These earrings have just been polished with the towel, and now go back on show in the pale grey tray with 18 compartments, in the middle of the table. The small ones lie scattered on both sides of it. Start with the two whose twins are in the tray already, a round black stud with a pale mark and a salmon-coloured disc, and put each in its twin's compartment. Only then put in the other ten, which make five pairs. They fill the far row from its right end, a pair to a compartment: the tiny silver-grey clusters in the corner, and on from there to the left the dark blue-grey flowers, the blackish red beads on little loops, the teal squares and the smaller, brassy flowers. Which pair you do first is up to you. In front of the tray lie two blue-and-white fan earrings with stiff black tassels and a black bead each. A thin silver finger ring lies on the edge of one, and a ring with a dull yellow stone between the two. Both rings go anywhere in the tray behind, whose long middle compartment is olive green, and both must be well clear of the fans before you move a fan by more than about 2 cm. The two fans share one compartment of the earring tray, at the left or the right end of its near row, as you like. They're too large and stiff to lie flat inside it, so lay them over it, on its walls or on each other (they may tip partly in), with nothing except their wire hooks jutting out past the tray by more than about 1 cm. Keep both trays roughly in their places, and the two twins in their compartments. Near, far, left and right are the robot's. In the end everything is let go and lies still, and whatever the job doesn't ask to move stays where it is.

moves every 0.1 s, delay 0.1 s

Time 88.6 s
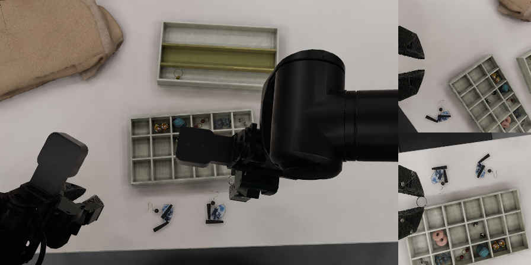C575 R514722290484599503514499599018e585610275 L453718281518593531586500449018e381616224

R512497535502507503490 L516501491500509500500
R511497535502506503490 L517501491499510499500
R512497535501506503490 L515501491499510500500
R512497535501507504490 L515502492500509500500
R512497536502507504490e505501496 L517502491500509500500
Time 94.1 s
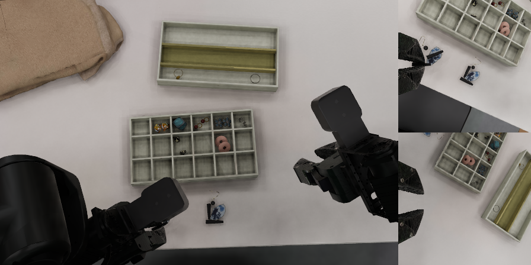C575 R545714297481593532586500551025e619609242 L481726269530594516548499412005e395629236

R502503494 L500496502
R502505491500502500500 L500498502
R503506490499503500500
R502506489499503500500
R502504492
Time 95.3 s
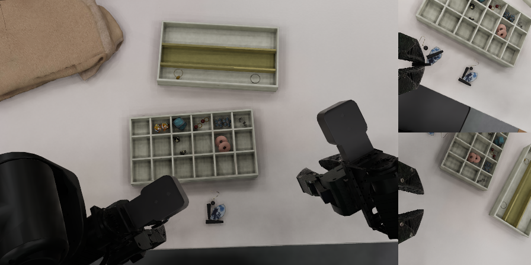C575 R547716293483593534589500547025e620610240 L481724270530594516548500413005e395628237

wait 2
R493501496500503500500 L497498506
R486501492500505500500 L494496513
R474502484500506501515 L491494521500498500496
R470502482501507501515 L489493526
R467504478500507502512 L488495528
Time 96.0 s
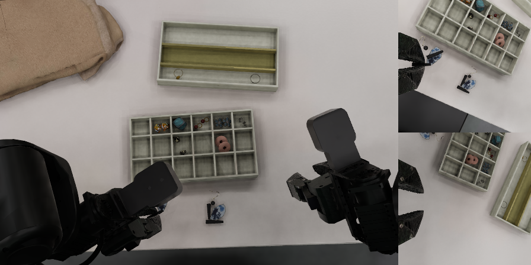C575 R542716290487592537592498539032e618613239 L479722275530594516549499413005e394626238

R467504478500507502505 L488497529500498501496
R468505479500507502500 L488502528
R468505479500507502500 L490505526500498500496
R469506479500507501500 L492511520
R468506479500507501500 L495515513500498500496
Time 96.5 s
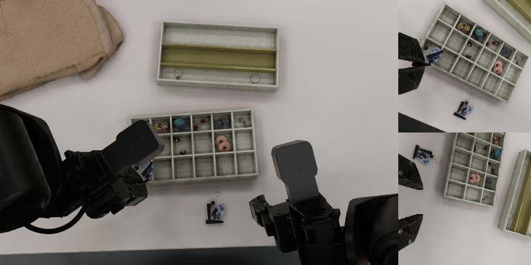C575 R529718281491591540597498525040e611624237 L473722288529594517552499415005e394623242

R468507479501507501500 L498514505
R469508480501507501500e475528485 L500512501
R469510479500507502500 L501508497499500500514
R471510482500508502500 L501504496499500500509
R481506487499505501500 L501501497500500500507
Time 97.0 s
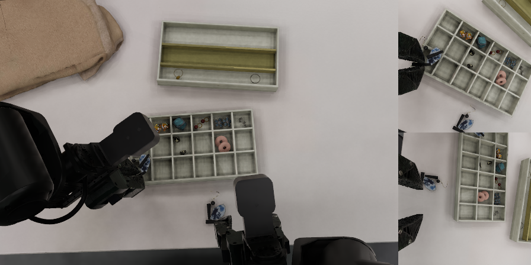C575 R516721272496590543599499512040e600636231 L471727291529594518554500416009e395624243

R483506489499504501500 L501498497
R485507493501505500500 L501496497
R483507491500504500500 L500495498
R489504493 L500497499
R493503498500502501500e492506491 L500495500
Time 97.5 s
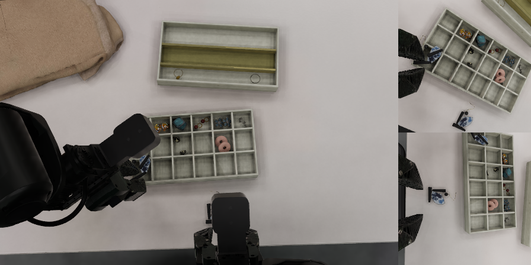C575 R509724268499590544600499504040e592643227 L472726290529594518554500416013e395624242

R495503499e493505490 L500492500
R495503497 L500491501
R495503499500501500500 L500492501
R496503500 L500493500
R495502499500502500500 L500493500
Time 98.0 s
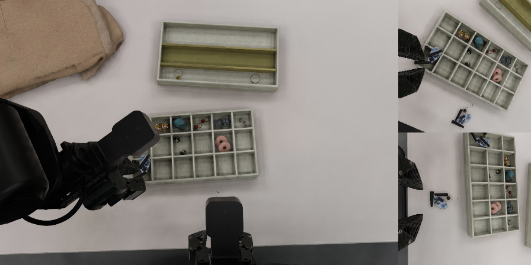C575 R507726267499590544600500502040e589644225 L472722290529594518554500416013e394623243

R496502499 L500493500
R497501500 L499496501
Re498502494 Le501503497
Re498502494 Le501504497
L502501497
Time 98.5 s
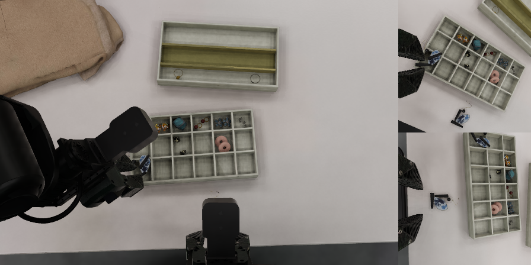C575 R506726267500590544600499501040e588645223 L471720291528594518554500416013e393622242

R498499500 L503501497
L502501498
L501501498
L501501498
hold
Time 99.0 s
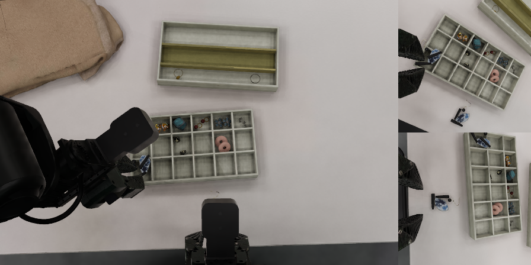C575 R506726266500590544600500501040e588646223 L471720291529594518554500416013e393623242

hold
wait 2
R500508507 L494499499500495500500
R500515514 L488498498500491500500
R502519516 L480497496500487500500
R502517515 L477496496500485499500
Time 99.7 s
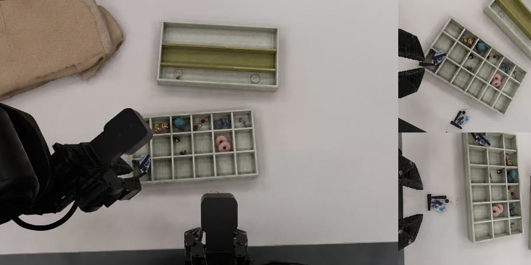C575 R505730269499590544600500501040e586646223 L469719290527594520561500420013e392623239

R502512509 L475495495500485499500
R501506506e496502497 L474495494500485500500
R500503504e497502495 L475495494500485500500
R501503500 L476495494501485500500
R501502499500501500480 L475496494501485500500
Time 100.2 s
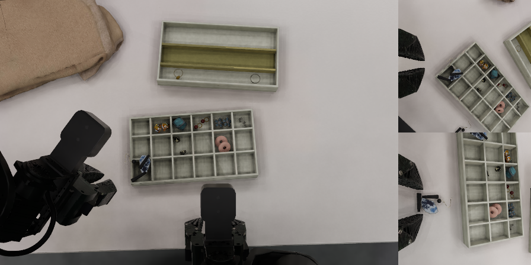C575 R505734273500590544600500501040e584647223 L457716287522594528580500439013e385620229

R501502500500500500480 L475497493500485500500
R501501500500500500485 L474497494500485500500
R502501500500500500491 L475498494500485500500
R502495500500500500491 L476501495500485500500
R502489500500500500491 L478503496500486500500
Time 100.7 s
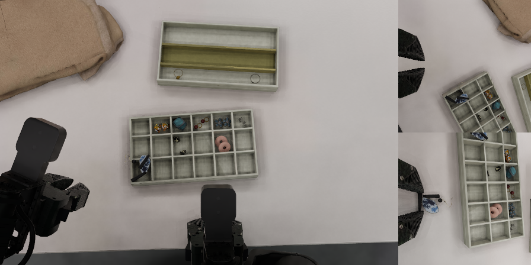C575 R505734272500590544600500501030e584647223 L446715285514593534593500463013e379614221

R500489501 L486503497500491500500
R499489502 L492503498500496500500
R500488502 L495502499500497500500
R500487502e501500495 L495502500
R501489502e500501494 L496502500499497501500
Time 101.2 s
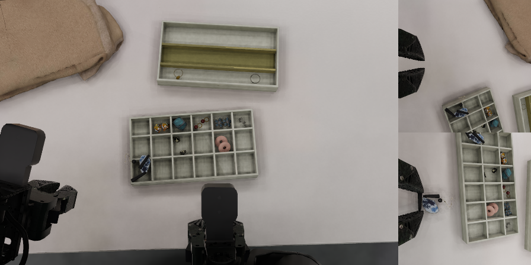C575 R505729272500590544600500501030e586646223 L441716284510593536597499474013e378612218

R500492500 L496502501
R500492500 L498501502500498500500
R500492500 L497501502
R500492500 L497501500500498500500
R500494501 L497501500
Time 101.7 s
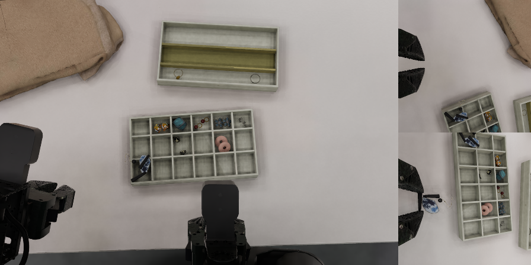C575 R505725272500590544600500501030e586646222 L440717284509593535597500477013e378613217

R500497501 L498501500
R501499501 L498500501
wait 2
R500499501
hold
R493497506500494500490
R486495511500488500490
R479492519501483500490
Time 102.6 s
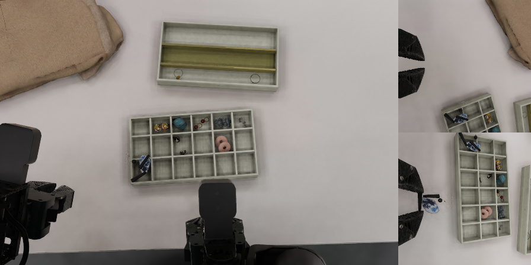C575 R504724273497590543600500506030e586646224 L440717284508593535598500478013e378613217

R475492522501481499490
R473491525501480499490
R472491525501480500490
R472493526502480500500e486494531
R472494525501480500500e483493531
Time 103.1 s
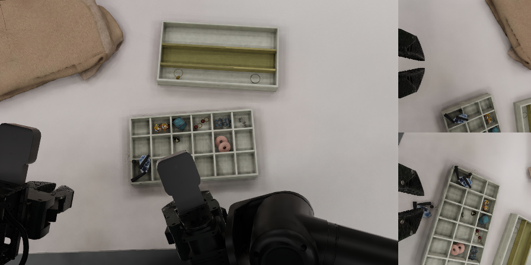C575 R491721281483590540592500540020e582644238 L439717284508593535598500478013e378613217

R472497525501481500500
R500500500500500500500
R500500500500500500500
R496505493497496500500
R496499507
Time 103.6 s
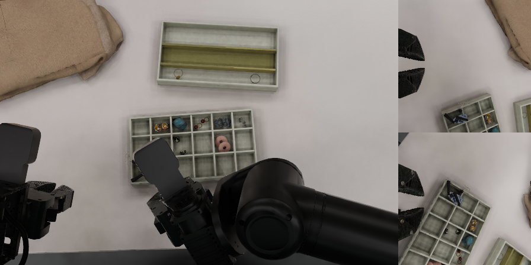C575 R485721285476590536584500555020e579642245 L439717284508593535598500478013e378613217

R498499501
hold
hold
R506499494500501500500
R513498488501502500500
R521503481500504500521
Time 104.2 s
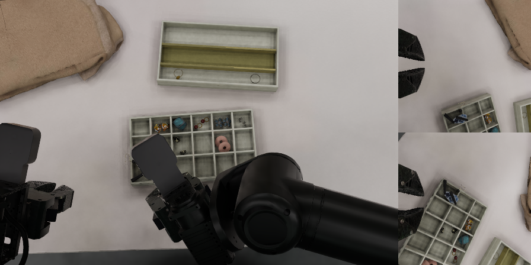C575 R485720285476590537584500555020e579642246 L439717284508593535598500478013e378613217

R523507478500504500521
R518507481500503500517
R514507484499502500507
R512507487499502500500
R512508489
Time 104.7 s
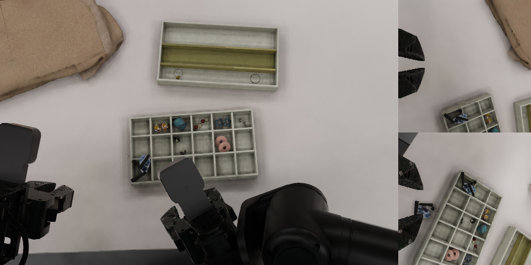C575 R494722279478590539587500550040e587642239 L439717284508593535598500478013e378613217

R509507489500502500500
R507504492
R505505492
R505506495
R505507495500501500500
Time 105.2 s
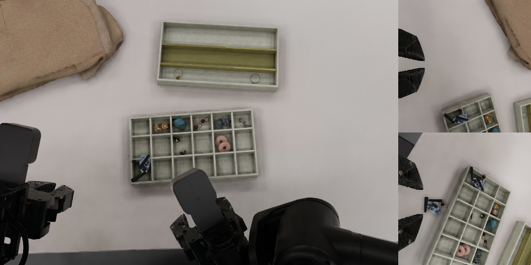C575 R497724276479589539588500548040e590641236 L439717284508593535598500478013e378613217

R506507494
R506507494499501499500
R504505496
R502502498
R500501498
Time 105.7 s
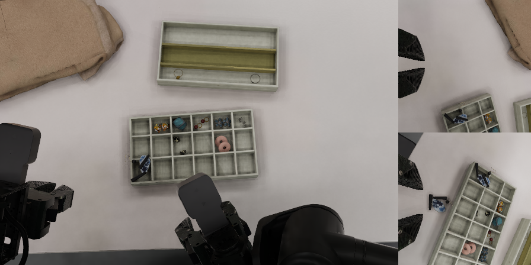C575 R499726275480590540588499547040e590642234 L439717284508593535598500478013e378613217

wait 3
R497508505500502500500
R495516511500504500500
R494519511499504500500
R495518510499504500500
R497511507
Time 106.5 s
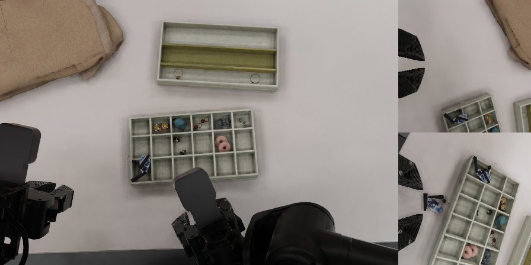C575 R498732278482590540590499543040e587643235 L439717284508593535598500478013e378613217

R498505504
R499502502
R499501502
R499501502501500500481
R499500501501500501481
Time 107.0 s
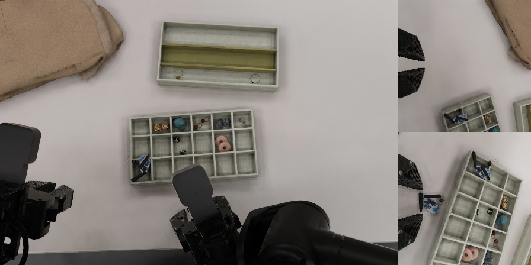C575 R497735279483590540591499541038e584644235 L439717284508593535598500478013e378613217

R500500499500500501484
R502500499500500500491
R501494499500500499491
R501487499500500500491
R499475501
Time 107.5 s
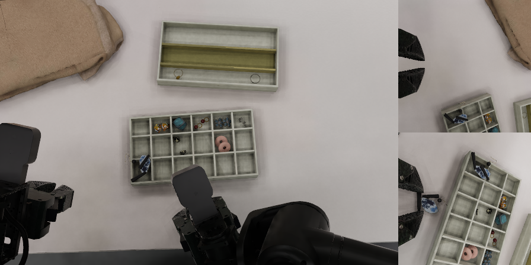C575 R497733279483590540591499541030e585644235 L439717284508593535598500478013e378613217

R501467503
R500476505
R500490506
R501498503
R500498503
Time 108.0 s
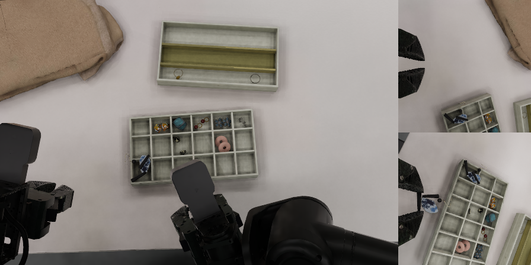C575 R497725279482590540591500541030e587643235 L439717284508593535598500478013e378613217

R500498503
R500498503
R500499502
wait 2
R494497505500494500490
R488494509500489499490
R481492516500486499490
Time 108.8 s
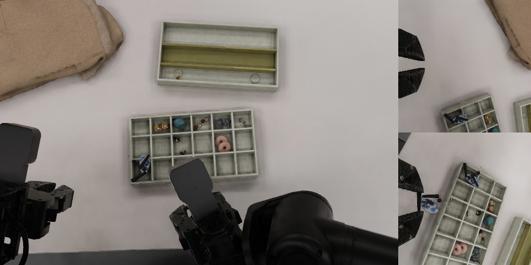C575 R496724280480590539589500546030e587642238 L439717284508593535598500478013e378613217

R475491518500483500490
R475490521501482500490
R475491522501483500490
R475496521501483500490
R475500521501483500490
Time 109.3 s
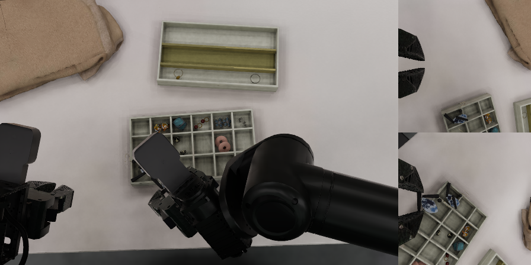C575 R484721287469590530571500570030e580638252 L439717284508593535598500478013e378613217

R481507516501483499490
R485511513501483499490
R493512507501485499490
R497510504501489499490
R500506501501494499514
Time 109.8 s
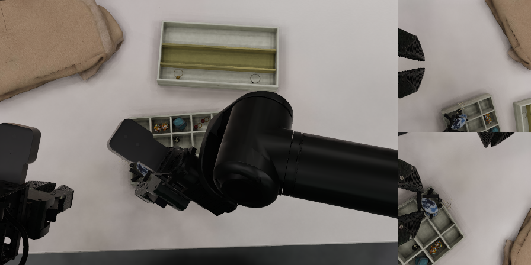C575 R476725292462590521549500587030e573632262 L439717284508593535598500478013e378613217

R499502500500498500509
R499500499500500500507
hold
hold
R499501498
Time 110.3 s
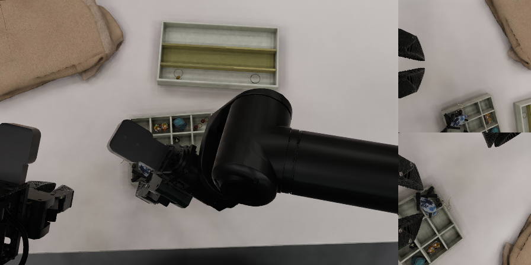C575 R476725293462590521546499589038e572631264 L439717284508593535598500478013e378613217

R499501498
R499497499
R500493499
R499482501
R500475503
R500481505
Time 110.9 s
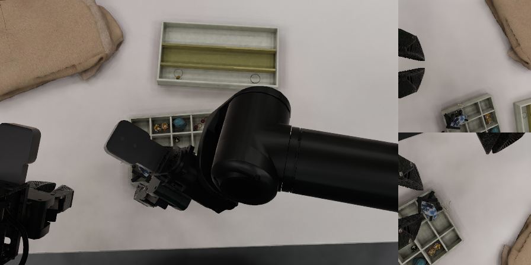C575 R476721291462590520546500589038e572631264 L439717284508593535598500478013e378613217

R501493504
R503500502
R502500502
R501499502
R501499502
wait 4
R509500500500502500500
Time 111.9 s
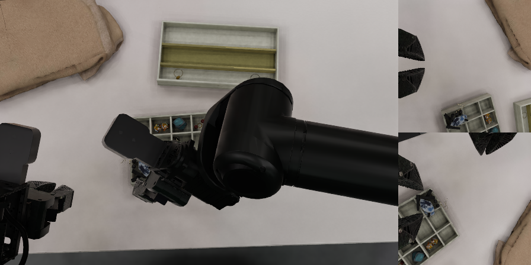C575 R476718292462590521546499589038e574630265 L439717284508593535598500478013e378613217

R517500499499504500500
R526501498499507500500
R530500497499508500500
R533500495499508499500
R534500496499508499500
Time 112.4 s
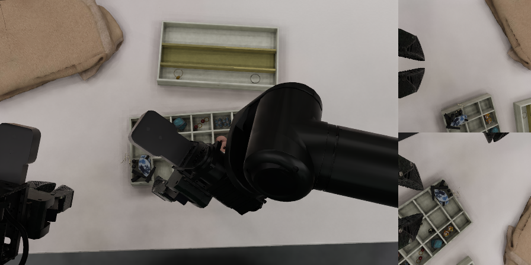C575 R486717293464590524554499584038e582629261 L439717284508593535598500478013e378613217

R533499496499507500500
R534499496499508499500
R534499496499508499500
R532499496498508500500
R534499496498508499500
